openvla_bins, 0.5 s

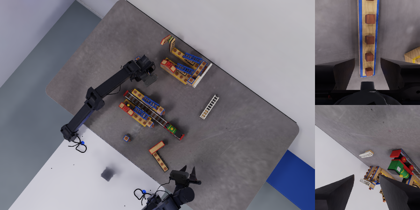R 166 325 1310, 40 -64 66, -85 0 52, 44. L -70 -192 1535, 24 -1 97, 81 -54 -21, 44. Camera 1526, -1 -13 -99

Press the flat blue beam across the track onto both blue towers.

128 128 128 128 128 128 128 130 128 135 129 127 129 0
